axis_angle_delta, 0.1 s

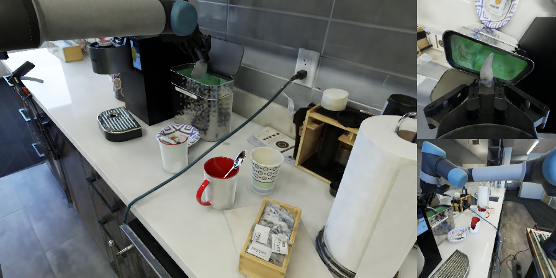R 851 183 264, 49 1 -87, -31 94 -16, 31. Camera 227 -560 545, 56 63 -53, 75 -66 1

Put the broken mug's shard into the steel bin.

position: 0.5 -0.1 -7.5; rotation: -0.03 1.00 0.00 8.2; gripper: 0.0
